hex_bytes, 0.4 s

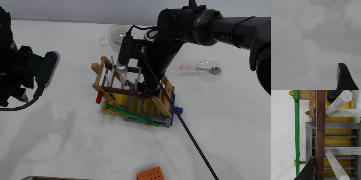R 24 551 375, -25 97 6, 16 -2 99, 80. L -255 505 315, -5 100 0, -14 0 -99, 29. Camera 694, 0 84 54, 100 0 0

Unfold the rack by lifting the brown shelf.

72E7FD78F8008008009C2800800800800800800B36
